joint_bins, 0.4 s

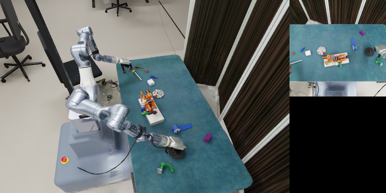R joints 55 -60 -2 -81 -30 26 -35, 471 -405 111, -22 15 -96, 97 12 -20, 58, tips -25 89 118, -39 136 135, -34 77 77, -48 82 64, -65 80 58. L joints -7 -61 -12 -106 58 56 15, 302 425 87, 13 -44 -89, 95 31 -1, 24, tips -5 100 114, 12 117 145, 13 82 71, 32 78 72, 49 80 66. Camera 225 -829 1142, 12 65 -75, 98 -19 -1

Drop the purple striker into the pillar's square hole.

128 128 128 128 128 128 128 153 128 128 128 128 128 128 128 128 128 128 128 128 128 128 128 138 128 132 163 157 120 94 84 128 127 129 128 129 128 128 128 128 128 128 128 128 128 128
